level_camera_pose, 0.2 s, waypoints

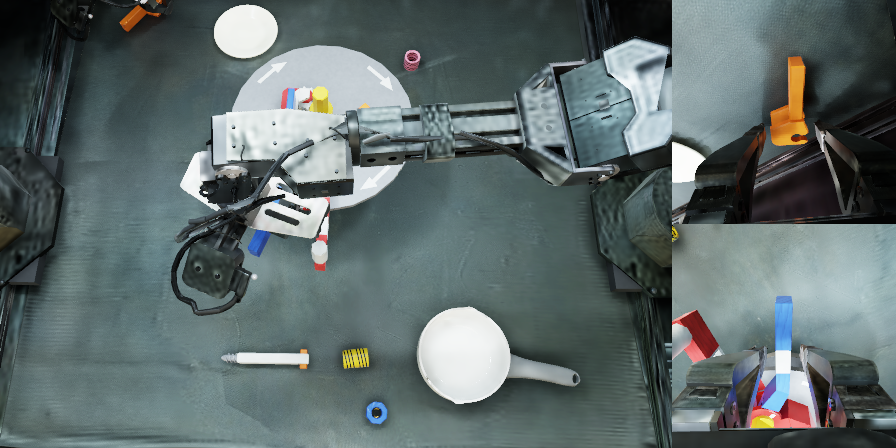R -80 650 233, 3 100 5, -92 0 39, 29. L -293 760 643, 15 97 19, -77 -1 64, 46. Camera 776, 0 95 33, 100 0 0
R480663308503600505408500539029 L427690411515597519423499564046

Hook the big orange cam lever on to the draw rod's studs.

R480662308502600505408500538000 L427690411515597519423499563001
